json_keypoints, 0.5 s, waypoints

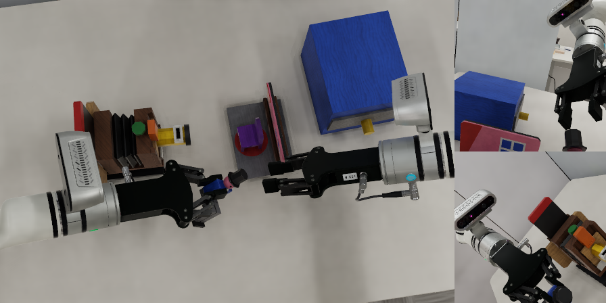R 320 -67 181, 9 93 -35, 66 -32 -68, 37. L 321 19 160, 9 -95 -31, -97 -15 17, 16. Camera 168 24 921, 26 -4 -97, -14 -99 0
{"right": {"points": [309.2, -179.0, 223.6, 300.9, -58.1, 200.5, 338.4, -76.3, 161.8]}, "left": {"points": [310.7, 132.9, 198.1, 303.6, 16.8, 163.5, 338.4, 22.0, 157.3]}}

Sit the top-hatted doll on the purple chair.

{"right": {"points": [310.4, -174.5, 221.9, 303.1, -52.9, 203.1, 340.4, -70.1, 163.6]}, "left": {"points": [310.5, 133.3, 197.6, 311.4, 18.5, 161.5, 330.9, 21.4, 158.0]}}
